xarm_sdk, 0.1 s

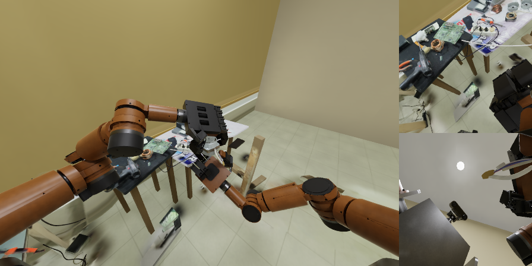R 509 -47 301, -37 0 93, -15 -99 -6, 88, tips -94 -64 157, -130 -156 152, -106 -177 151, -37 -90 42, -19 -109 35. L 529 -29 325, 22 20 -96, 76 -64 4, 58, tips -92 68 154, -121 145 149, -87 153 150, -36 90 44, -18 109 35. Base. Camera 91 -1 657, 85 0 -53, 0 -100 0
right.set_servo_cartesian([509.2, -47.5, 300.5, -3.5, 21.2, 169.9])
right.set_gripper_position(497)
right.move_thumb(-94.2, -63.7, 157.1)
right.move_index(-129.8, -155.9, 151.8)
right.move_middle(-105.7, -176.5, 150.7)
right.move_ring(-37.4, -90.4, 42.2)
right.move_little(-18.9, -109.0, 35.2)
left.set_servo_cartesian([528.9, -28.5, 324.7, 177.7, -17.1, 50.6])
left.set_gripper_position(329)
left.move_thumb(-91.8, 68.2, 153.7)
left.move_index(-120.9, 145.3, 148.9)
left.move_middle(-86.6, 152.7, 149.8)
left.move_ring(-36.4, 90.2, 43.6)
left.move_little(-18.3, 109.1, 35.4)
base.move(0.0, 0.0, 0.0)

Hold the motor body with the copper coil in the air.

right.set_servo_cartesian([511.4, -46.0, 302.0, -3.5, 21.0, 169.8])
right.set_gripper_position(440)
right.move_thumb(-94.3, -65.9, 155.5)
right.move_index(-124.0, -149.4, 153.0)
right.move_middle(-99.5, -169.1, 152.0)
right.move_ring(-37.7, -90.6, 41.7)
right.move_little(-18.9, -109.1, 35.1)
left.set_servo_cartesian([528.9, -28.5, 324.7, 177.7, -17.1, 50.7])
left.set_gripper_position(315)
left.move_thumb(-91.6, 68.4, 153.5)
left.move_index(-121.0, 145.6, 149.3)
left.move_middle(-86.8, 153.0, 149.8)
left.move_ring(-36.3, 90.2, 43.7)
left.move_little(-18.3, 109.1, 35.3)
